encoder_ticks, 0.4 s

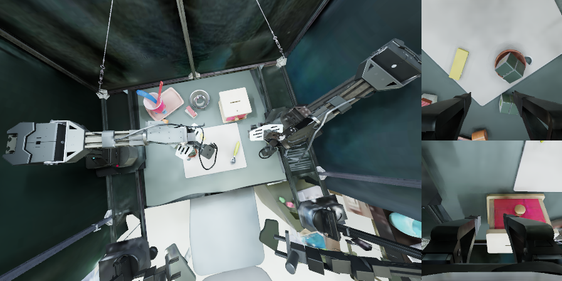R joints 28 -16 45 -28 78 -51, 3 -258 127, 50 1 -87, -1 100 1, 30. L joints -5 11 5 1 76 34, -21 82 137, 2 3 -100, -77 64 0, 53. Camera -122 3 715, 16 -3 -99, -20 -98 0
2365,1863,2557,1735,2931,1467,30,1994,2169,2108,2060,2913,2434,53

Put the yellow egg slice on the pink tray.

2385,1847,2560,1746,2948,1476,30,1934,2482,1779,2249,3091,2584,53
